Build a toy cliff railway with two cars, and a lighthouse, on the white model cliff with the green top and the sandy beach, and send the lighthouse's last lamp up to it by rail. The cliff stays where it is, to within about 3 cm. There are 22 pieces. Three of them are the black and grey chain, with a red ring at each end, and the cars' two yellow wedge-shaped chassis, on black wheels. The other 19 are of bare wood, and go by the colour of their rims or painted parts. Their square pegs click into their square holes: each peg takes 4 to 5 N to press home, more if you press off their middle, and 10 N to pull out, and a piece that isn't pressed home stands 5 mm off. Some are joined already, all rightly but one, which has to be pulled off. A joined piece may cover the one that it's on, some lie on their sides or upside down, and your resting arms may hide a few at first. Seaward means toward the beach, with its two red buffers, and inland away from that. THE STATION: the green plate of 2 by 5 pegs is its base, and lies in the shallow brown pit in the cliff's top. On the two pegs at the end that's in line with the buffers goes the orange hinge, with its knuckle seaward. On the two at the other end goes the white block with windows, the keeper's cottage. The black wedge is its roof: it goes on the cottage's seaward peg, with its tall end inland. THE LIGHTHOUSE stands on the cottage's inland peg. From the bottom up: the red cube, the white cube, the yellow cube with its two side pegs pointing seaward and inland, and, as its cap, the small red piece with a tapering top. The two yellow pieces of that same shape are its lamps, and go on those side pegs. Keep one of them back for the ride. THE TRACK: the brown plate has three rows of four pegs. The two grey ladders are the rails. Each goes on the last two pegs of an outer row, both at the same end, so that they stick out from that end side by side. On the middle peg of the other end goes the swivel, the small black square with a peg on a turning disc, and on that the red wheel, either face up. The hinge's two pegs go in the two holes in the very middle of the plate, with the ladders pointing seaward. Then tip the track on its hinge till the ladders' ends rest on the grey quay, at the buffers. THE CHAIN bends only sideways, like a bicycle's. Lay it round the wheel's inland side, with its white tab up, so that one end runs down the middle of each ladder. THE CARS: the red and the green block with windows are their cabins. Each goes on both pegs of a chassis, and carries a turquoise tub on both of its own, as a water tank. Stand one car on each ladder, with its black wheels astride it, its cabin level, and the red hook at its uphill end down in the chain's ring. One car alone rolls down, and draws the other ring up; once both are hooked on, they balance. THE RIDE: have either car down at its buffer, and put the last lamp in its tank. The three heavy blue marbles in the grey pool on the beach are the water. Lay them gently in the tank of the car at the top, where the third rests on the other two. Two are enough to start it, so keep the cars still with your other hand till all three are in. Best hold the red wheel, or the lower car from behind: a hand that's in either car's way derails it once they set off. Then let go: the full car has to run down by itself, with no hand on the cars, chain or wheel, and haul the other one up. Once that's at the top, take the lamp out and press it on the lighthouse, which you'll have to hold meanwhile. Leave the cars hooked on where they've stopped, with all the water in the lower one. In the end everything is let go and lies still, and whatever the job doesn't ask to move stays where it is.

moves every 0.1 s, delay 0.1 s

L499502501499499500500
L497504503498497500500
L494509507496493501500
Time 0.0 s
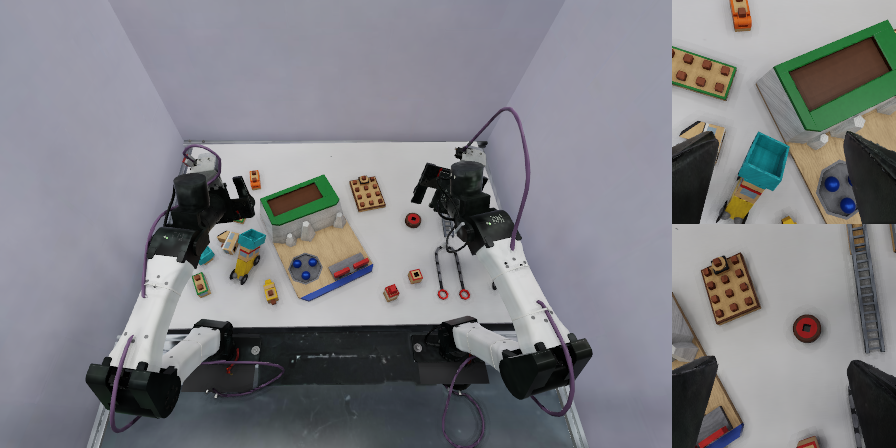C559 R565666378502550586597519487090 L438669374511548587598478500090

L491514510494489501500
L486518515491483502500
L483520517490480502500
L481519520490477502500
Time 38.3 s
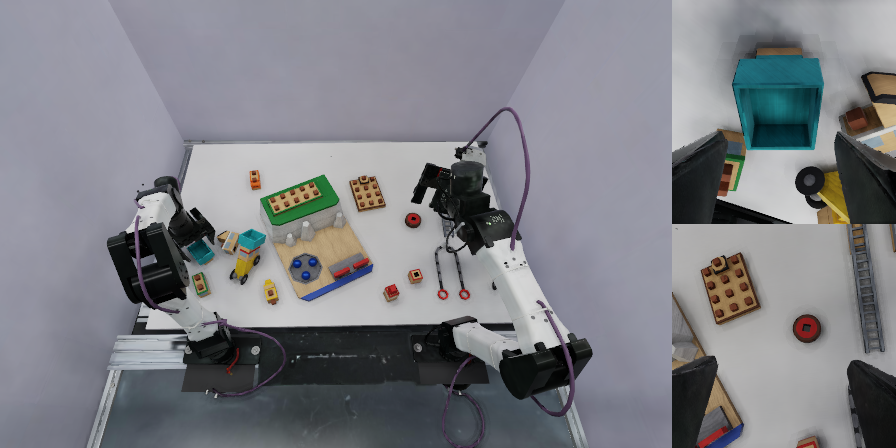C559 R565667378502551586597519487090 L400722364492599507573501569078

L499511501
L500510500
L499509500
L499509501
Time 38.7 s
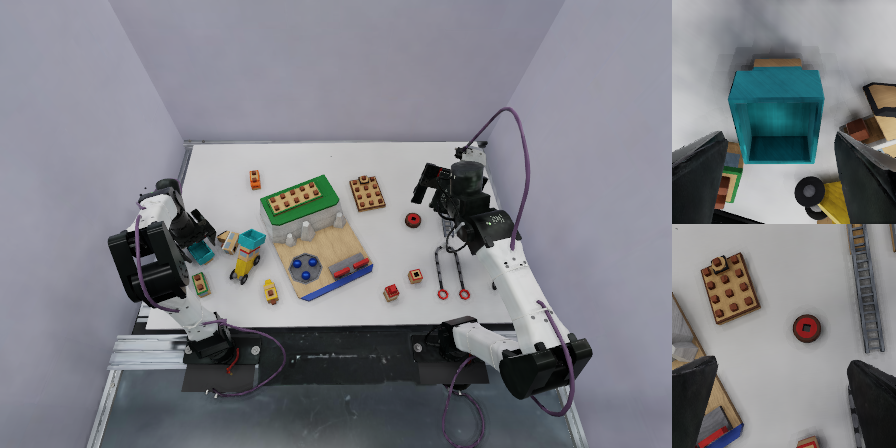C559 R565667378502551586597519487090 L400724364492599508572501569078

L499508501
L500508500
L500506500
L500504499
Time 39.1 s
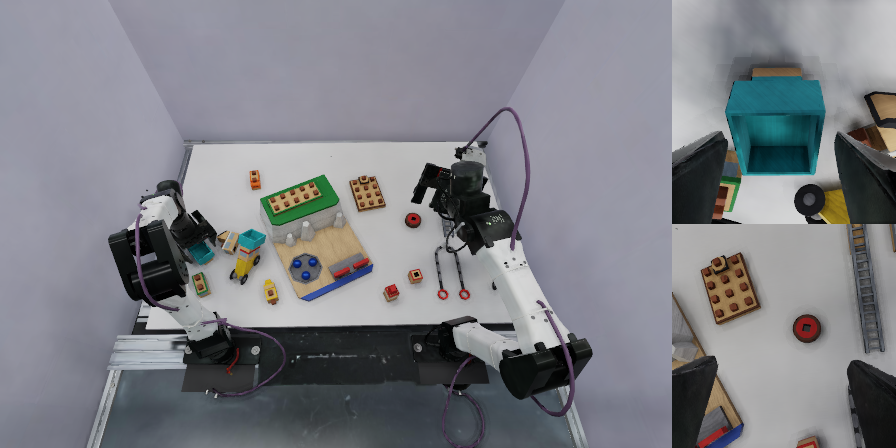C559 R565667378502551586597519487090 L400726365492599508572500569078

L500503499
L500502499
L500502499
L501502498
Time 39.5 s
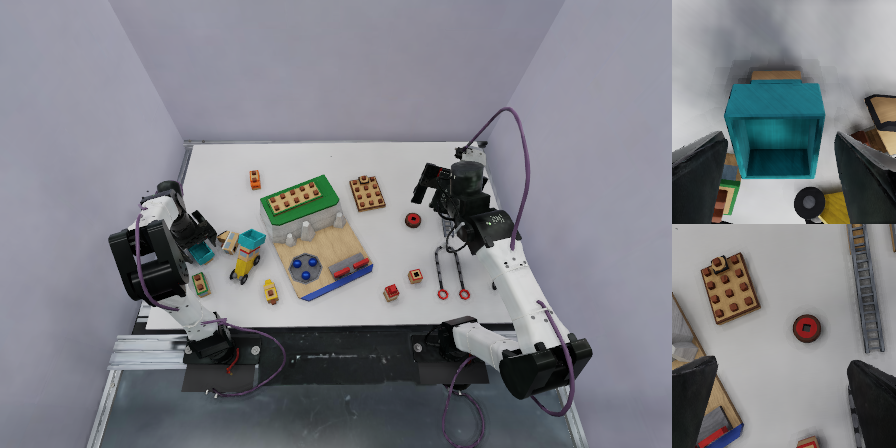C559 R565667378502551586597519487090 L399727365492599508572500569078

L501502498
L501502498
L501502498
L500502499
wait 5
L500500500500500500461
L500500500500500500461
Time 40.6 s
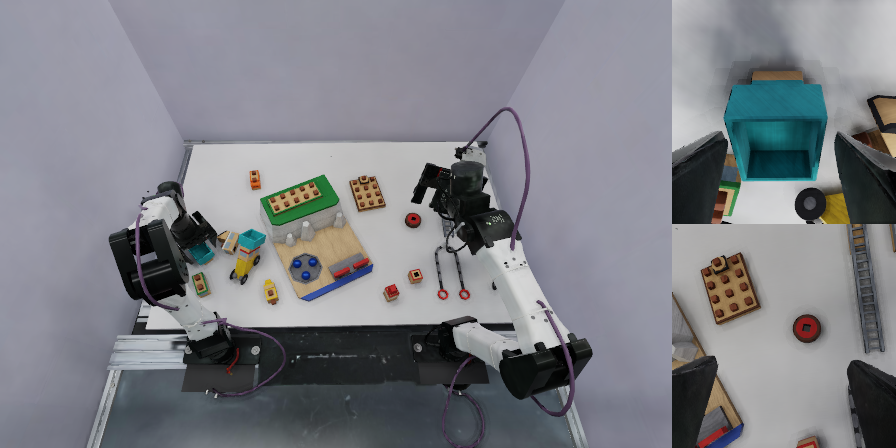C559 R565667378502551586597519487090 L400727365492599508572501569072

L500499500500500500472
L500499500500500500488
L500499500500500500488
L500499500500500500488
L500497500
L500494500
L500485500
L500477500
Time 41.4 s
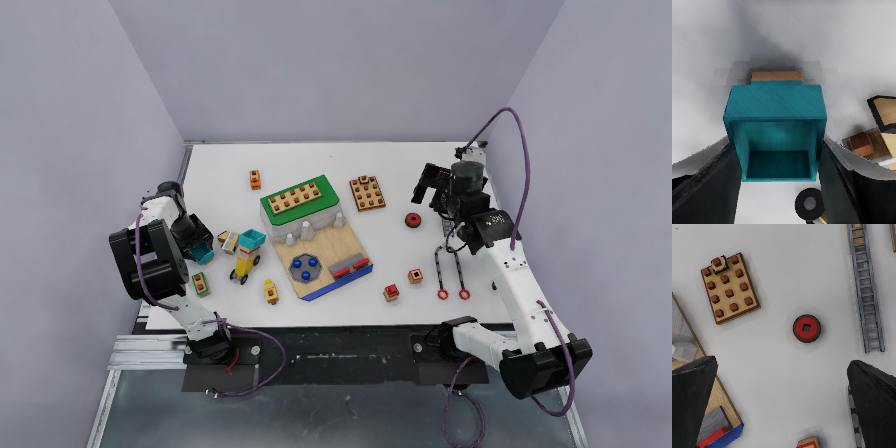C559 R565667378502551586597519487090 L400727364492599508572501569052

L499464500
L498453501
L496443496502502501490
L496438490502503501490
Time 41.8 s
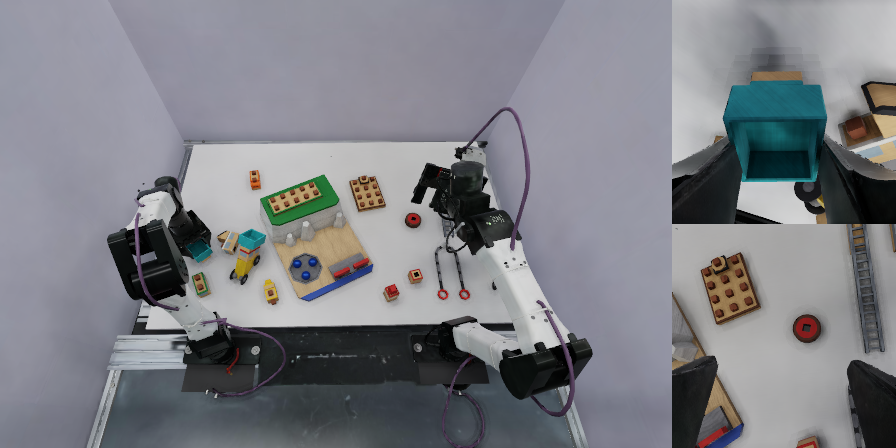C559 R565667378502551586597519487090 L399723365493600506572501569052

L498442479501506500490
L500450471500509500490
L507469461499513499490
L512482456499516499490
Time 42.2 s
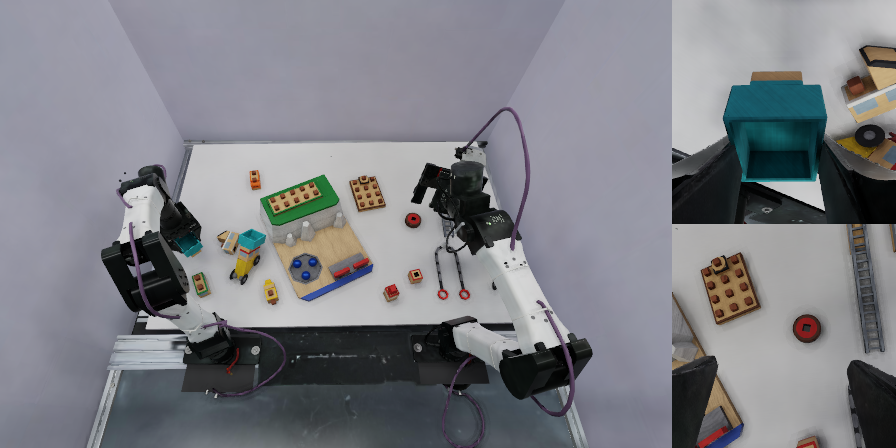C559 R565667378502551586597519487090 L397709362491599508573501568052

L517495455500517498490
L518502456499516498490
L516504465500515498490
L511502478501512498490
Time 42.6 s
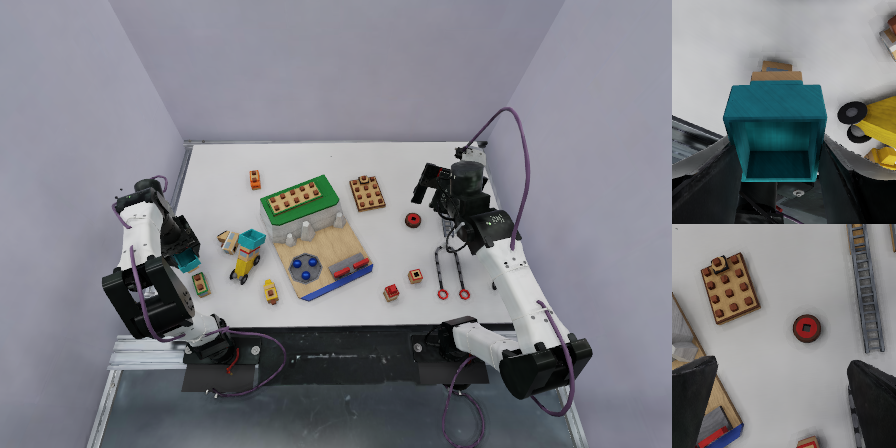C559 R565667378502551586597519487090 L400706348491599507581503559052

L510501484501510497490
L509501487502509497490
L509502487502508497490
L510501488503508498490
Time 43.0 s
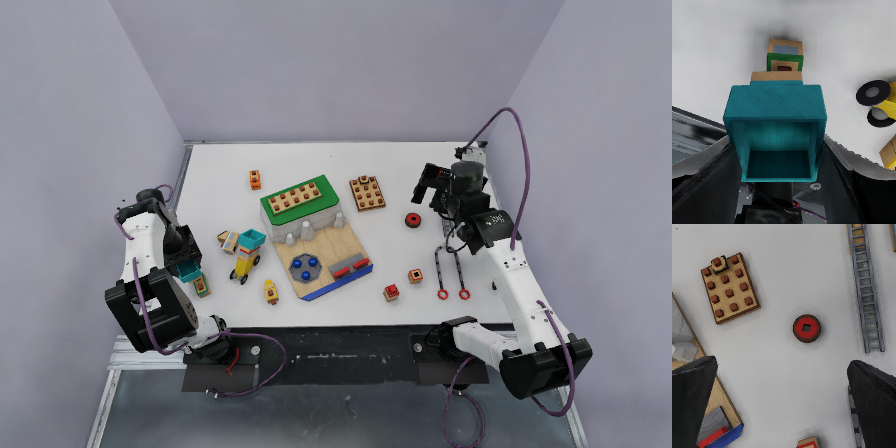C559 R565667378502551586597519487090 L402708342493600506585503552052

L508499491503507498490
L507499494503506498490
L507499495503506498490
L507500494503506498490
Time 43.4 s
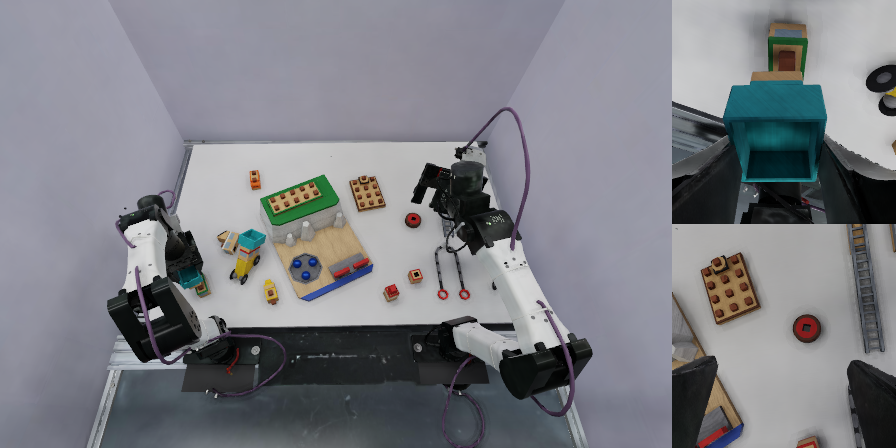C559 R565667378502551586597519487090 L403709339493600506587503549052

L508500494503506498490
L506498497504505498490
L505498500504504498490
L505498501503503498490
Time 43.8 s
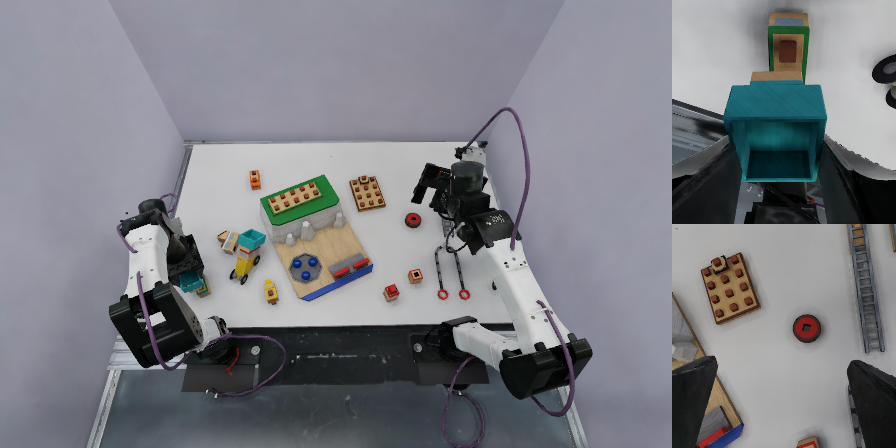C559 R565667378502551586597519487090 L404709336493600507588503547052

L505498502503503498490
L505498502503503498490
L505498502503503498490
L505498502503503498490
L505498502503503498490
L505498502503503498490
L504498502503502498490
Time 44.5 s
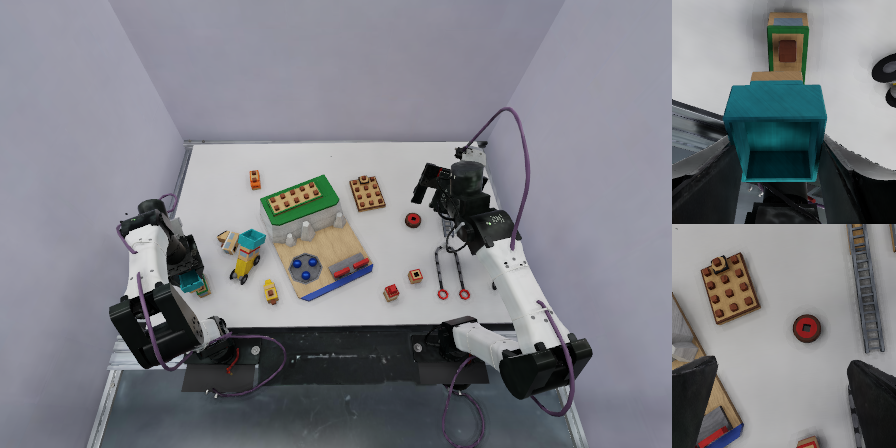C559 R565667378502551586597519487090 L404709336494600507589502546052

L503498501502502498490
L502499501
hold
hold
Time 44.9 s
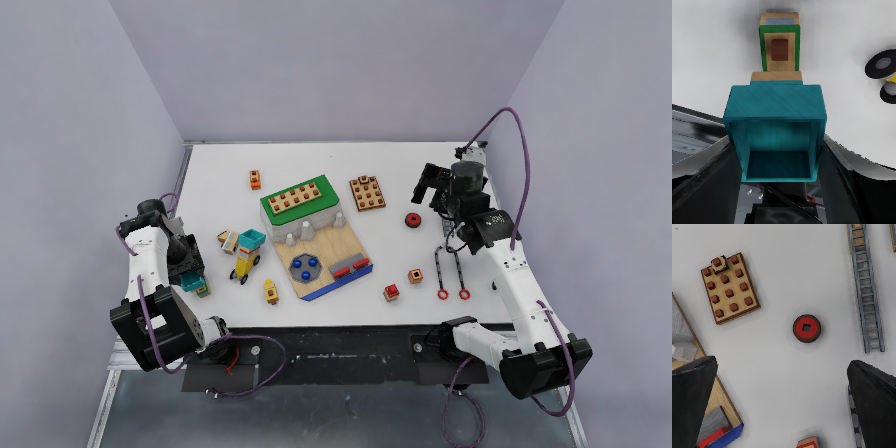C559 R565667378502551586597519487090 L405709337495599509590500545052

hold
L500502501
L500503501501499500490
L499508503502499501490
L498511504
L498509505503499502490
L497507507503499502490
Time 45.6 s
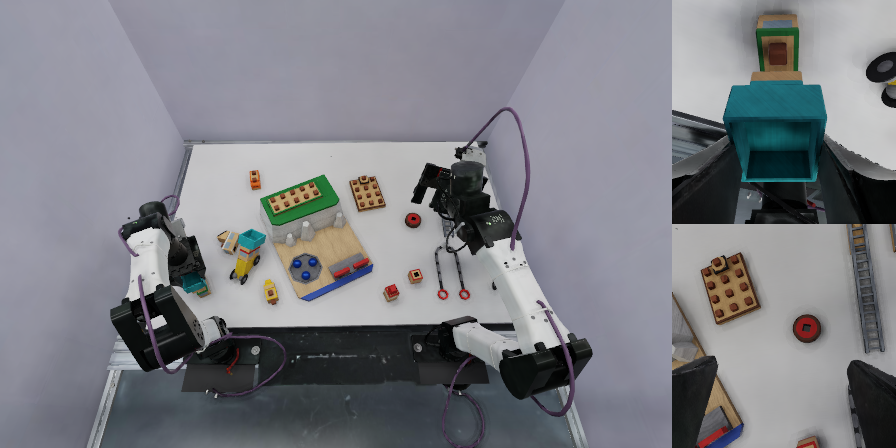C559 R565667378502551586597519487090 L405711337496599510590500544052

L497507508504499502490
L497508507504499502490
L497507506503499502490
L498505506503499502490
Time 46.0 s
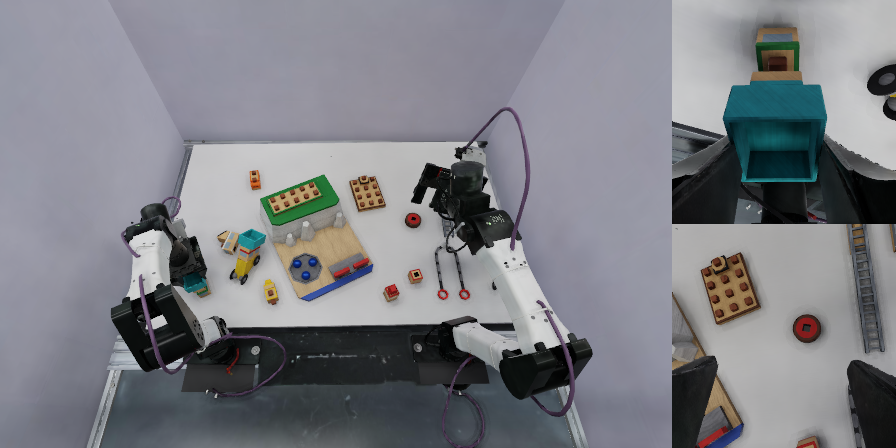C559 R565667378502551586597519487090 L405713338495599512590500544052

L497504506503499502490
L498503505502499501490
L498502503
L499500503
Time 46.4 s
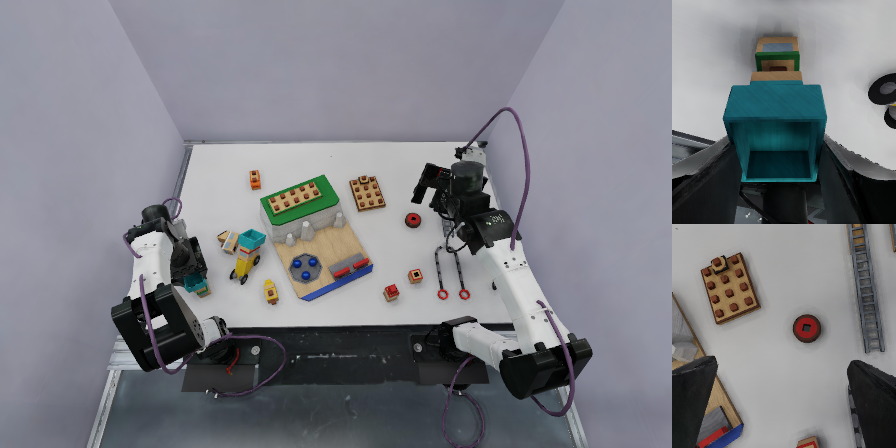C559 R565667378502551586597519487090 L404715339494599513590500544052

L499500503
L499500502
L500500502
L500500502
L499500502
L499500502
L500500502
L500500502
L500500502
L499500502
L499500502
L499500502
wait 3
L500499502501499501490
hold
hold
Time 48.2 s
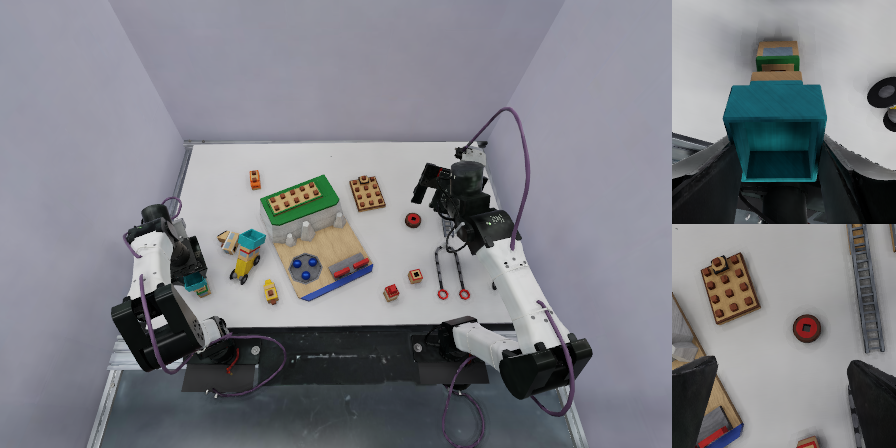C559 R565667378502551586597519487090 L404715339493599514590500545052

hold
hold
hold
L499500499
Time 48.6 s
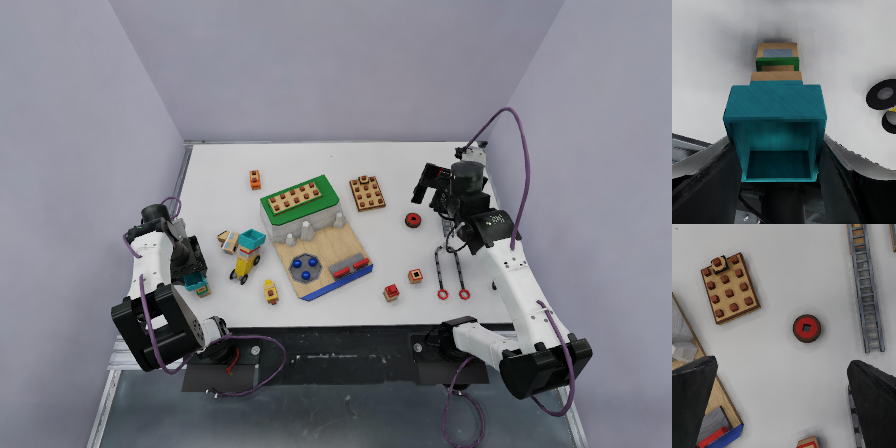C559 R565667378502551586597519487090 L404715340493599515589499545052

L500501499499500500490
L500504499498500499490
L501507498496500498490
L501509498495500497490
L501512497493500497490
L501511497494500497490
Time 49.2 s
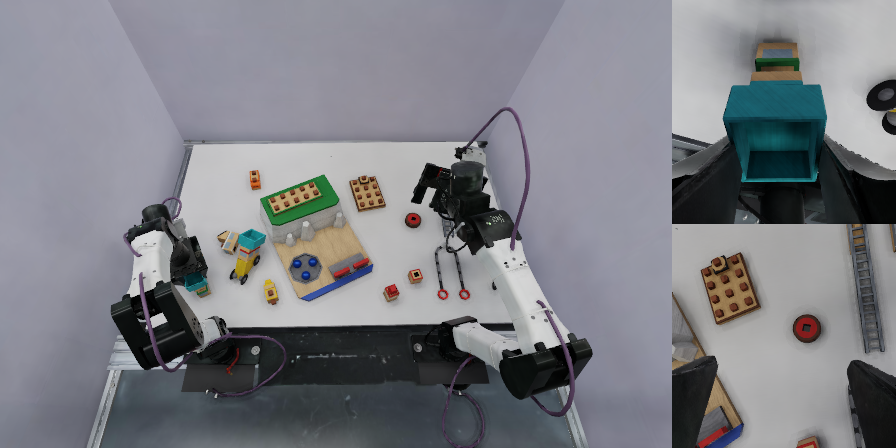C559 R565667378502551586597519487090 L404716339494599513589499546052

L501509498495500498490
L501507498496501498490
L501506498496501498490
L501508496496501498490
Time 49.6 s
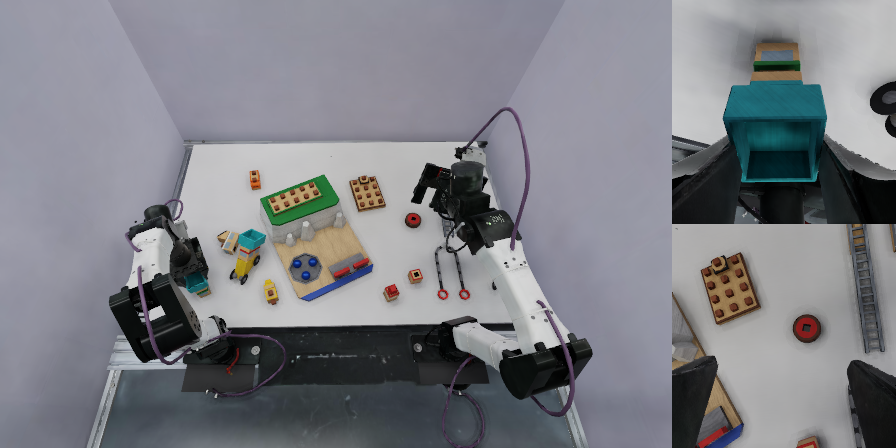C559 R565667378502551586597519487090 L404718339496599509589499546052

L502509495496500498490
L503511494496500498490
L504513492496500498490
L504515491496500498490
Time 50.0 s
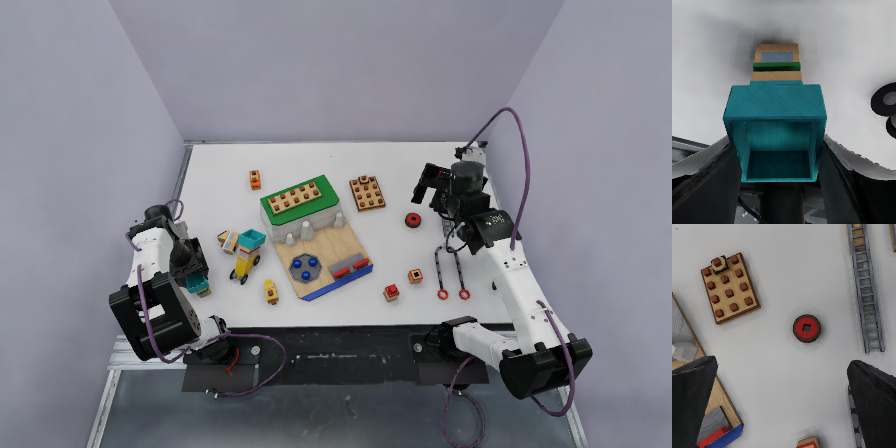C559 R565667378502551586597519487090 L404718339496600509589499546052

L504516490496500498490
L505516489495500498490
L505513490495500498490
L504513490495500498490
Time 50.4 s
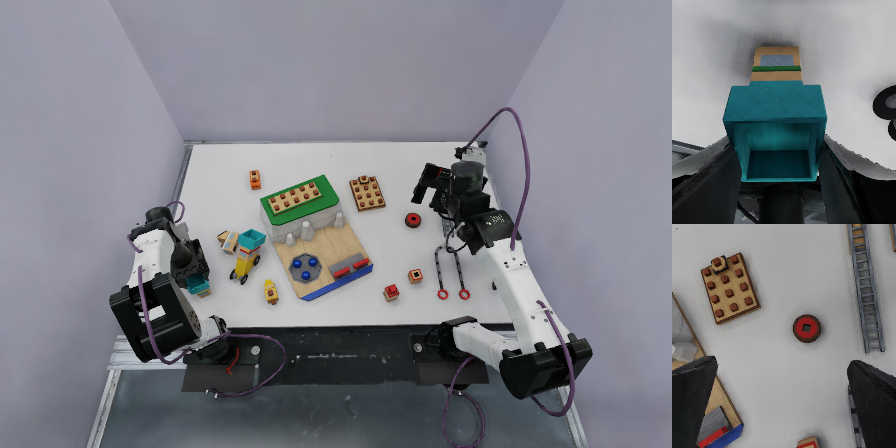C559 R565667378502551586597519487090 L404719339496599509589499546052

L504513490495500498490
L504513490495500498490
L504513490495500498490
L504514490494500498490
L504513491494500498490
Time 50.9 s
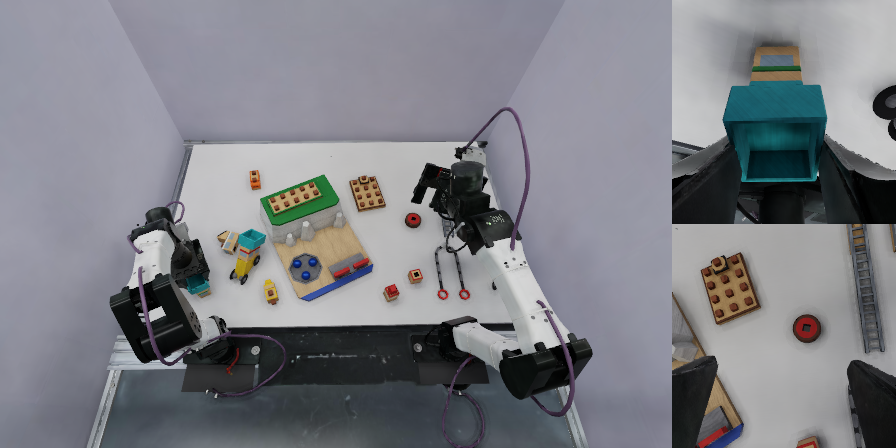C559 R565667378502551586597519487090 L404719339496599510589499546052

L504514490494500498490
L502505497498500499490
L499496503502500501490
L499496502502500501525
L499497502501500501525
L499497502501500500522
L499498501
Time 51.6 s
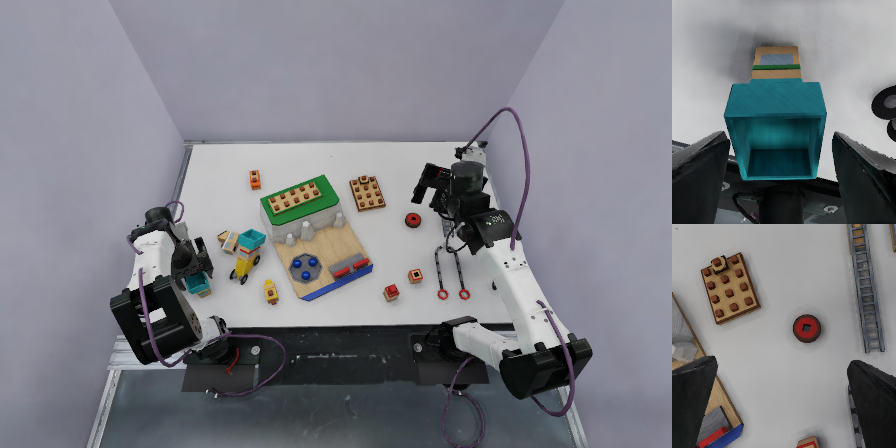C559 R565667378502551586597519487090 L404719339495599511589499546075

L499498501
L499498501
L500498501
L500498501
L500498501
L499498501
L499498501
L500498501
L500498502
L500498502
L500498501
L499498501
L499498501
L499498501
L500498502
L500498502
L500498502
L500498501
L500498501
L500498501
L500498501
L500498501
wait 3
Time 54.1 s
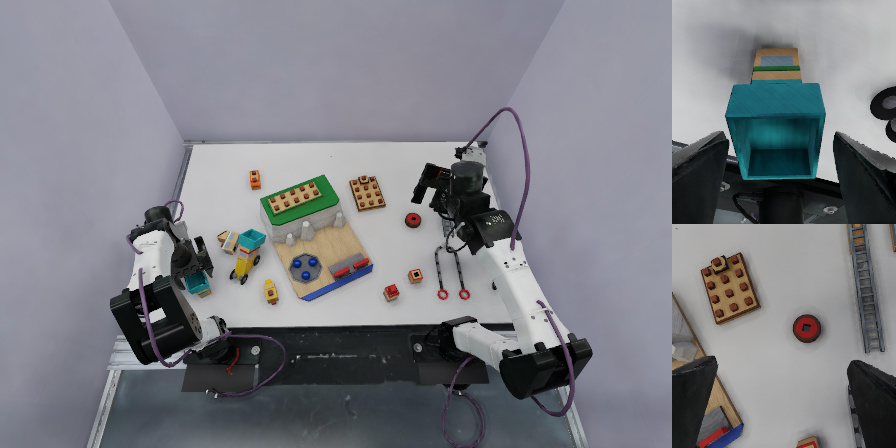C559 R565667378502551586597519487090 L404718340495599512589499546076

hold
hold
hold
hold
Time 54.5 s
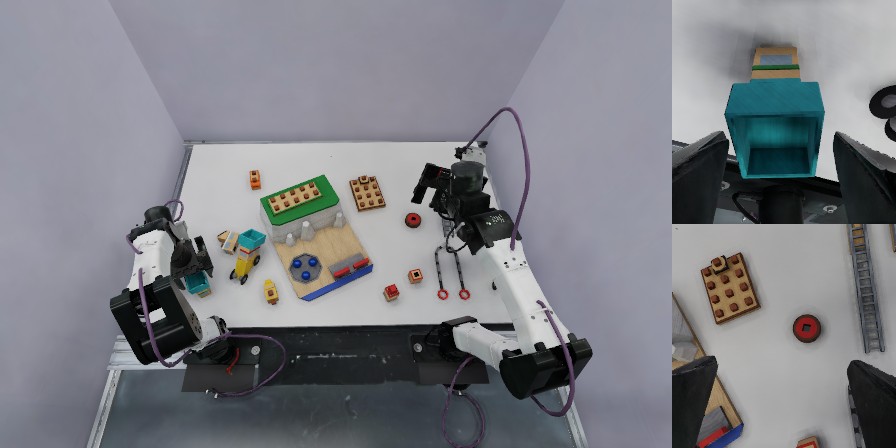C559 R565667378502551586597519487090 L404718339495599512589499546076

hold
R500505501499500500487 L500497500
R500509503498501499487 L500492500
R500523507496502498490 L500482500
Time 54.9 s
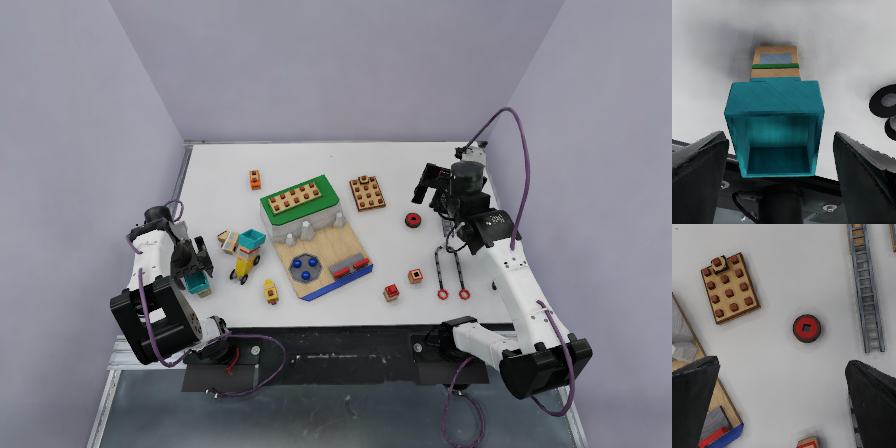C559 R565667378502551586597519487087 L404718339495599511589499546076

R500536511494503497500 L500473499
R501549514492505496500 L501471497
R501552516491506495500 L502472495
R500547516493506496500 L504476492
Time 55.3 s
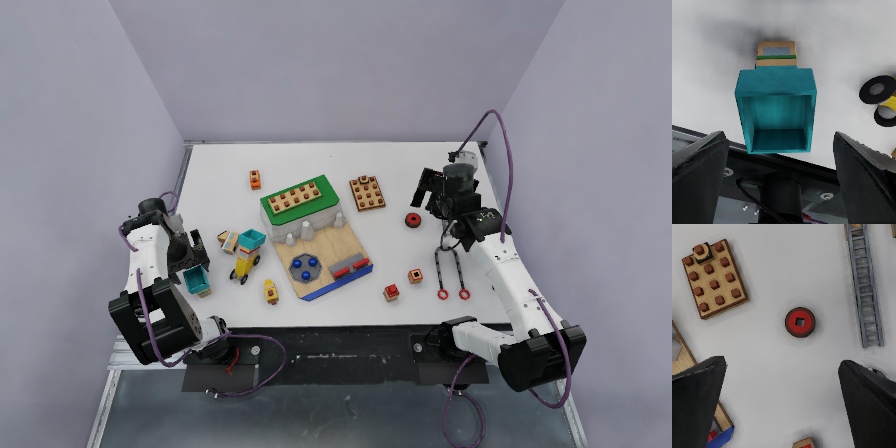C559 R565674380505555583598516484077 L403712341495599513589499546076

R499544517494506496500 L504481492
R499544516495506497500 L503486493
R499543515495506497500 L503489494
R500545515494506497500 L502493495
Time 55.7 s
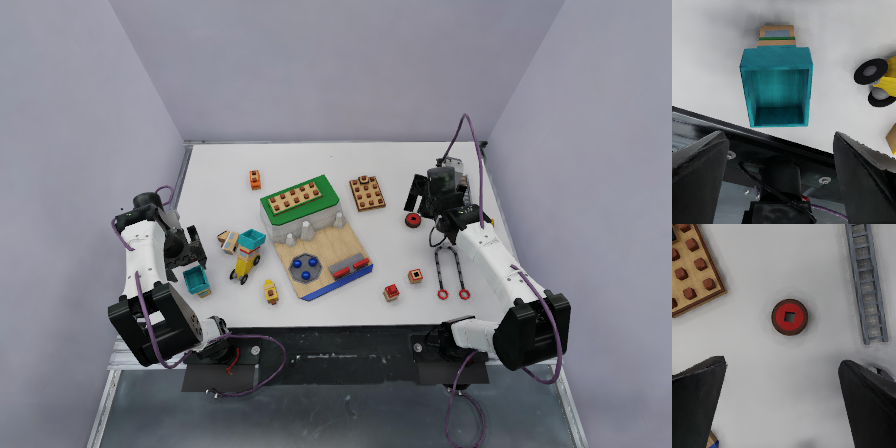C559 R565689384511563577597509479077 L404705340495599512589499546076

R500543514494506497500 L502495497
R500540513495506497500 L501497497
R500531509496505497500 L501498498
R499526507497504497500 L500498499
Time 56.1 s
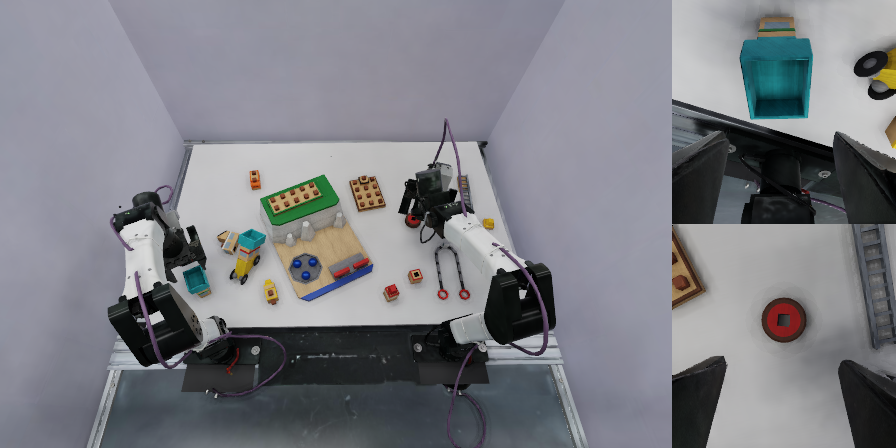C559 R566703389516569571596504474077 L404704339496599510589499546076

R499521506498504498500 L500498499
R499520505498504498500 L500498499
R500519504498504498500 L500498500
R500516502498503498500 L500498500
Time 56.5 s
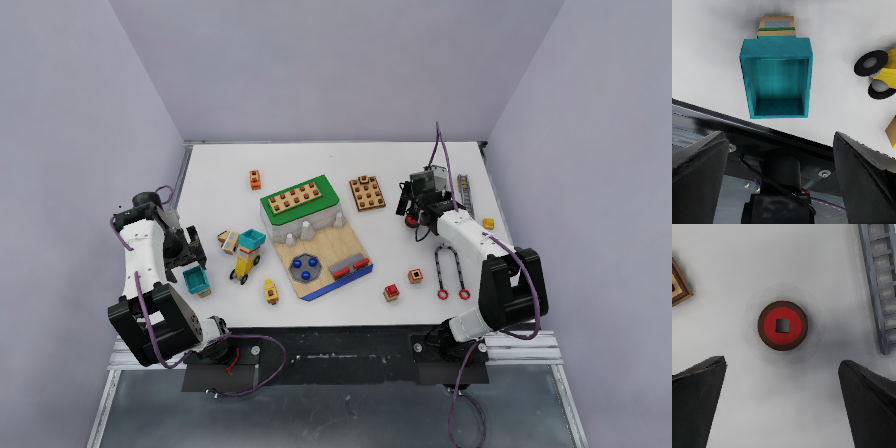C559 R566709391519571568596501472077 L404704339496599510589499546076

R500514502498503498500 L500498500
R500510500 L500498499
R500511501 L500498500
R499510501 L500498500
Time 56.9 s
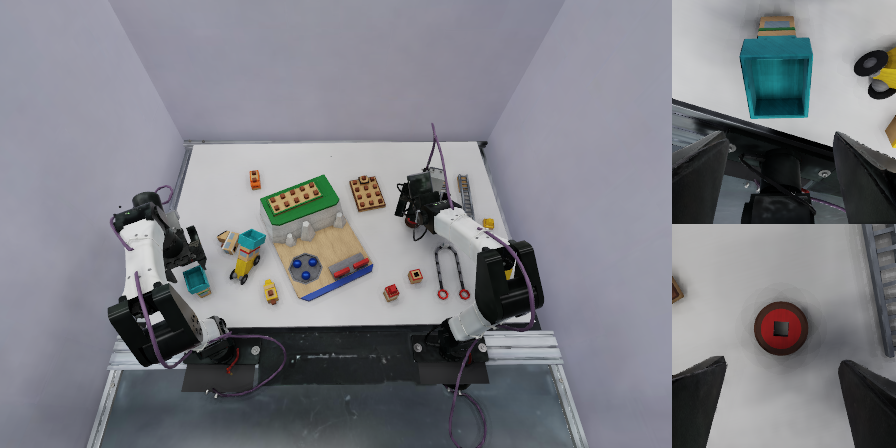C559 R566712392521572566595500470077 L404704339496599510589499546076

R499512502499502499500
R500511500498502499500
R500509499
R500506498
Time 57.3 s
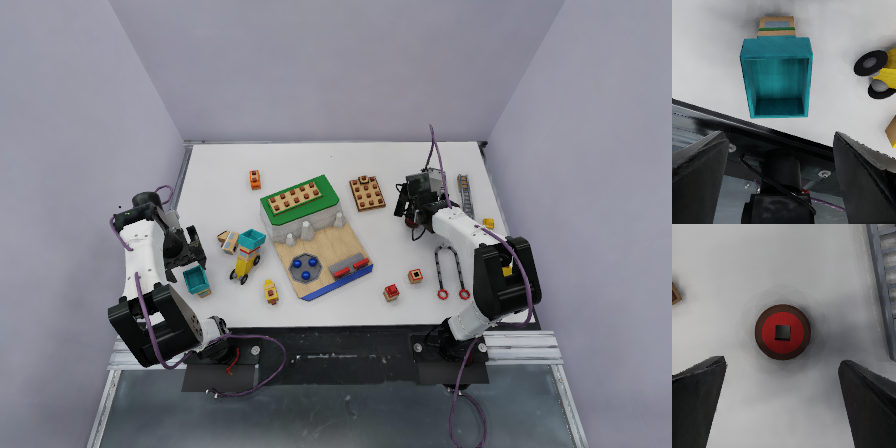C559 R566714393521572566595500470077 L404704339496599511589499546076

R500503499
R500503498
R500503499
R500503499
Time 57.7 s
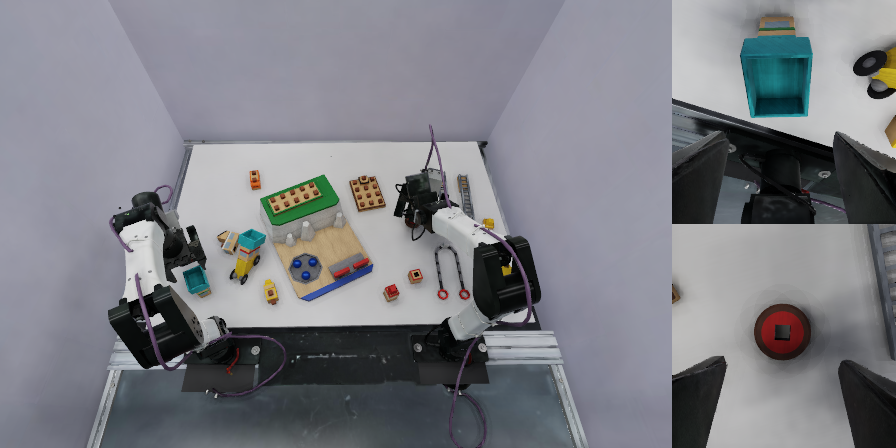C559 R566714393521572566595500470077 L404703339495599511589499546076

R500503499
R500503498
R500503498
R500503499
R500503498
R500503498
R500503498
R500503499
R500503498
R500503499
R500502498
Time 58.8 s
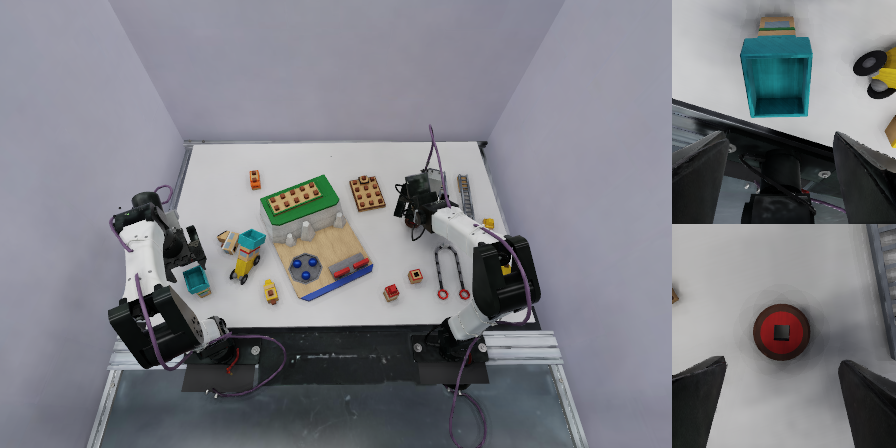C559 R566715393522572565595499469077 L404703339495599511589499546076

R499502499
R499502498
R499502499
R500502499
R500502499
R500502499
R500502499
R500502499
R500504500
R500506500
R501510503
R501514506
R502519508
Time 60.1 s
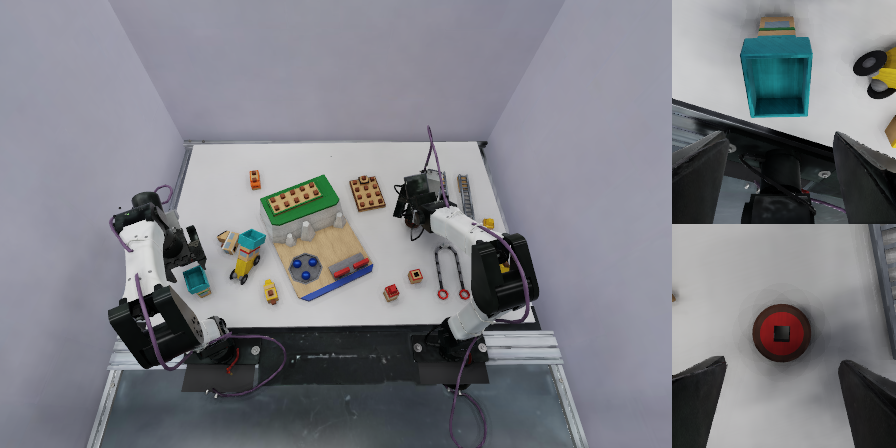C559 R566716393522573565595499469077 L404703339495599511589499546076

R503524508
R505524506
R505521505
R504514504
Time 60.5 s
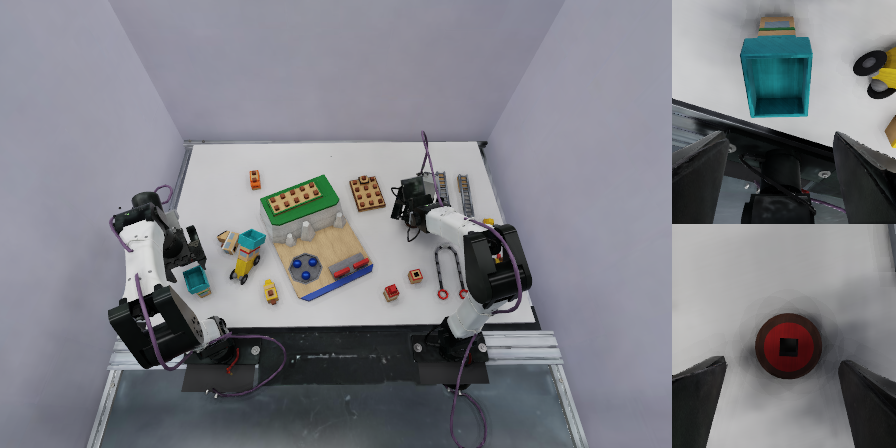C559 R565723395522573564595498469077 L404703339495599511589499546076

R504511503
R505511502
R506512501
R506511500
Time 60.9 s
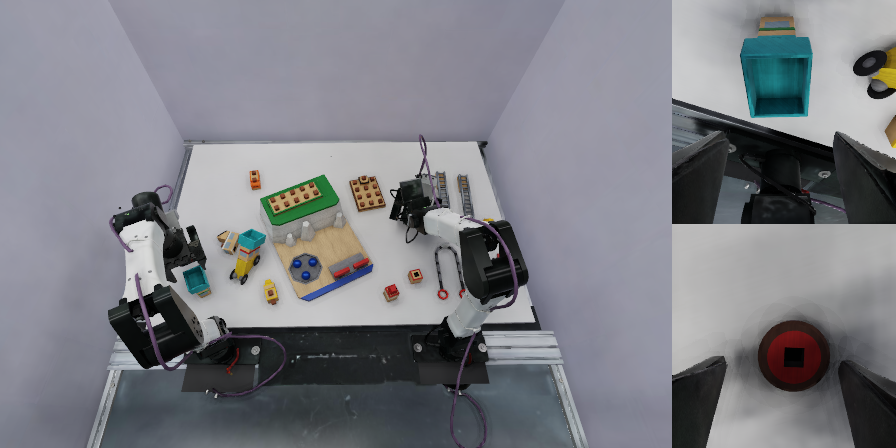C559 R565726397522572566595499469077 L404703339495599511589499546076

R506511500
R507511500
R507511499
R507510498
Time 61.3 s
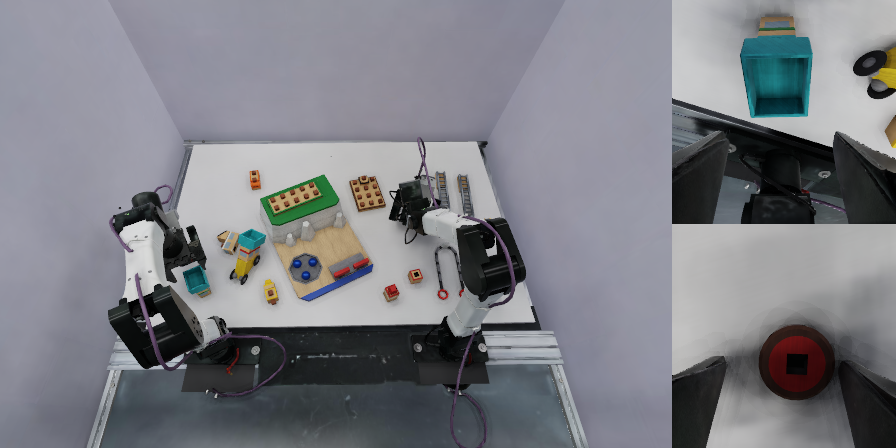C559 R565728397522572566595500469077 L404703339495599511589499546076

R507509498
R506506498
R506506498
R507506497
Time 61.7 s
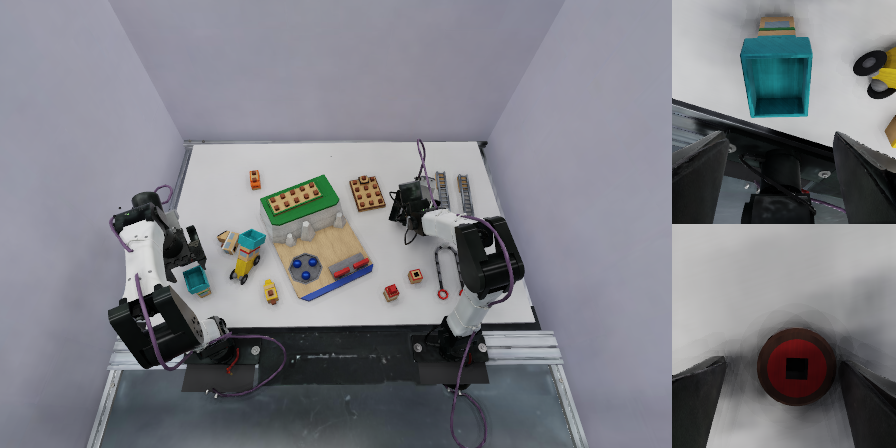C559 R565729398522572566595500468077 L404703339495599511589499546076

R506505497
R507506496
R507506496
R507506496
R506505496
R506505497
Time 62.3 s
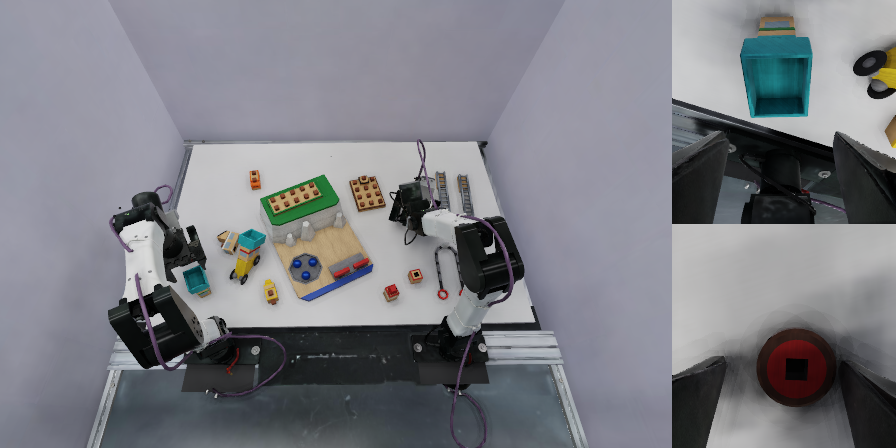C559 R565729398522572566595500468077 L404703339495599511589499546076

R505504497
R503504498
R503503498
R503504498
R503503498
R503503498
R503503498
R503503498
R503503498
R502503498
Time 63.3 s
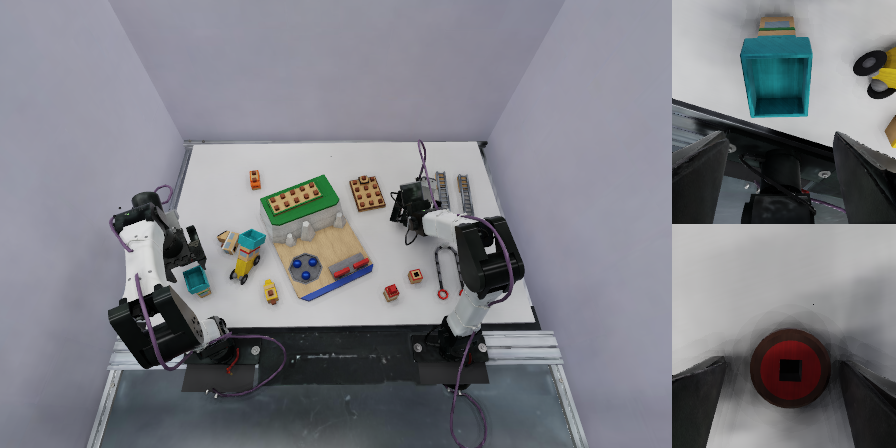C559 R566730397523572566595499468077 L404703339495599511589499546076

R501503498
R499502499
hold
hold
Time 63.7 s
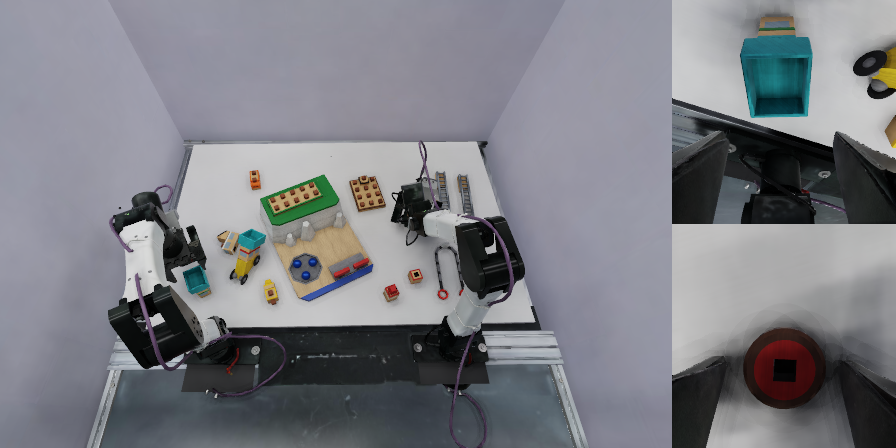C559 R567730397523572565595498468077 L404703339495599511589499546076

R499501499500500500461
R499501499500500500461
R500501499500500500472
R500500499500500500488
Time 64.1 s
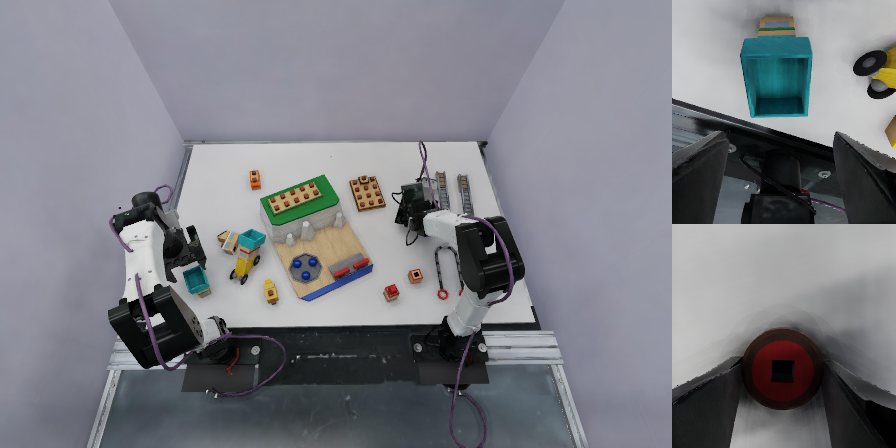C559 R566730397522572565595499469051 L404703339495599511589499546076

R500500499500500500488
R500500499500500500488
R500497499
R500494499
R500485499
R500476499
R497464501499499500490
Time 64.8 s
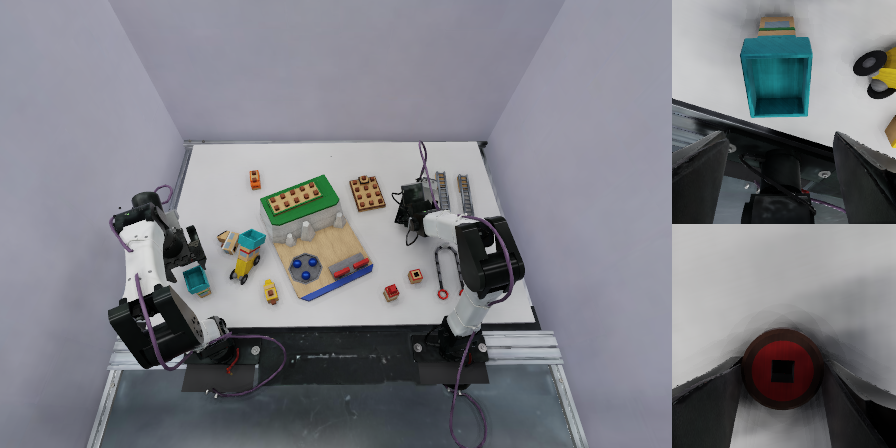C559 R566730397522572566595499469051 L404703339495599511589499546076

R493452504500498500490
R481445517503493501490
R471445525504489501490
R463455528503485501490
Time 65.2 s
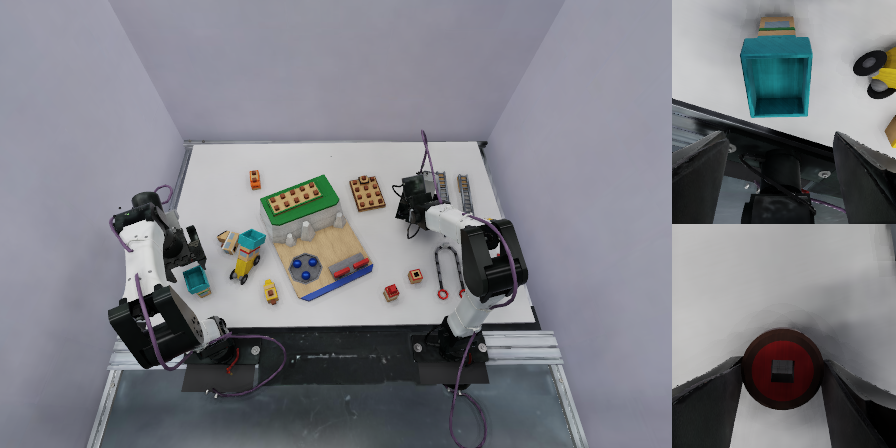C559 R566724397522574564595497470051 L404703339495599511589499546076

R456466528501482500490
R453479526499481500490
R454487524497481499490
R454486524498481499490
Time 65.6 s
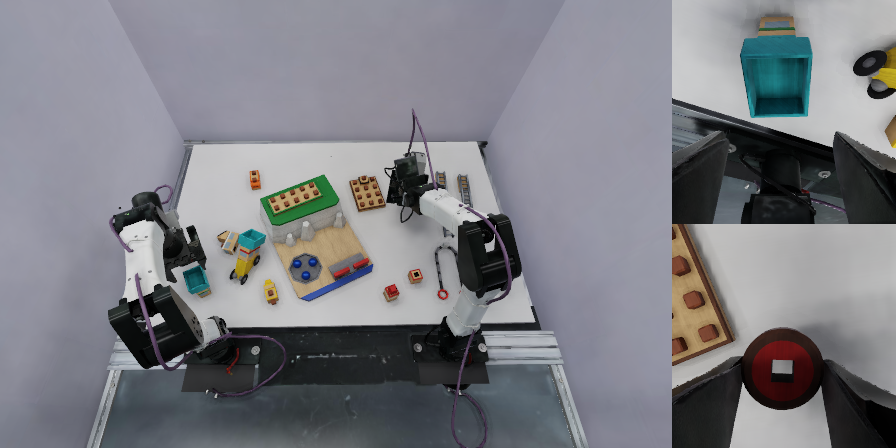C559 R555714408511572569599499485051 L404703339495599511589499546076

R456481524500482500490
R455478526501481501490
R454478526501481501490
R460481521501483500490
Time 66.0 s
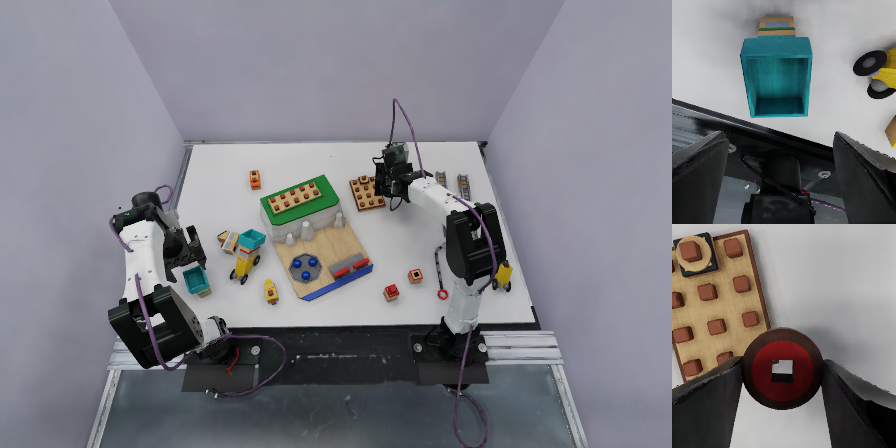C559 R546713415502573568600499498051 L404703339495599511589499546076

R462483518500484500490
R465484513500486500490
R467483514500487501490
R471484510501489501490
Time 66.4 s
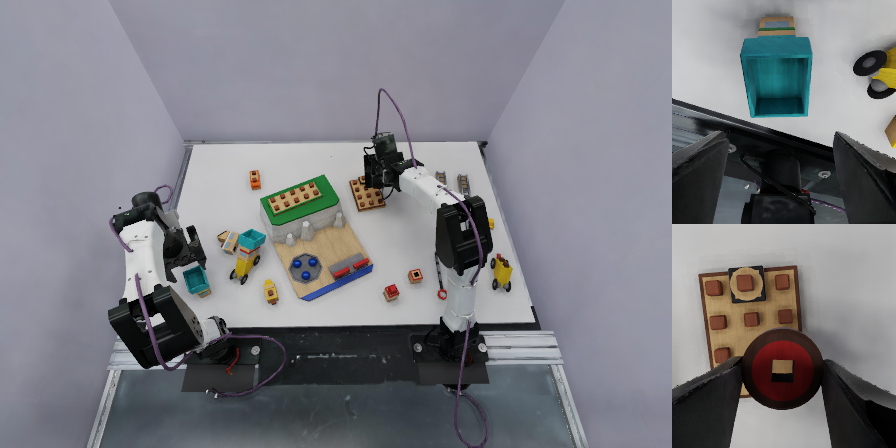C559 R536710423492573568599499513051 L404703339495599511589499546076

R475485507501490501490
R477485505501492501490
R478484506501493501490
R478484506501493501490
